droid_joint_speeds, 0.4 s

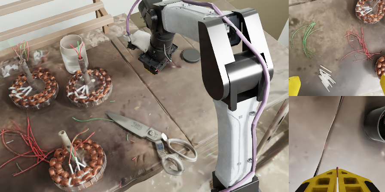R joints 3 113 88 -50 0 -31, 430 -225 78, 25 2 -97, 54 -83 12, 1. L joints 12 77 98 -83 7 12, 276 291 307, 48 -2 -88, -2 -100 1, 94. Camera -125 2 702, 58 -21 -78, -33 -94 1

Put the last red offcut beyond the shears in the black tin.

[-0.11, 0.31, 0.52, -0.10, -0.01, 0.01, 1.00, 0.00, 0.00, 0.00, 0.00, 0.00, 0.00, 0.00]
